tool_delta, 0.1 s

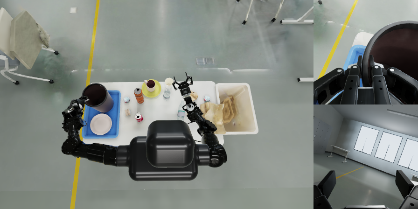R 175 1071 568, -31 -23 92, 92 -33 22, 88. L -561 1142 412, -13 68 72, 96 -11 27, 15. Camera 1375, 0 96 29, 100 0 0

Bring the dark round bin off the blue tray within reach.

L508502492500500500485
